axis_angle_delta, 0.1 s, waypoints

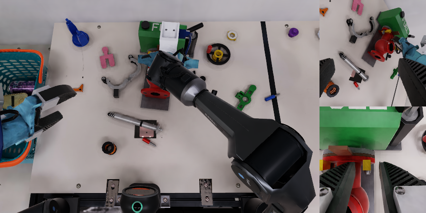R 448 -44 87, 57 -8 -82, -11 -99 2, 33. L 258 218 206, 61 -48 -64, 33 -58 75, 93. Camera 106 -15 709, 28 1 -96, 0 -100 -1

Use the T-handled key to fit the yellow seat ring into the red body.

right position: -1.6 0.1 2.2; rotation: 0.11 -0.98 0.14 0.8; gripper: 3.3
left position: 0.0 0.0 0.0; rotation: -0.46 0.88 -0.13 0.3; gripper: 9.4
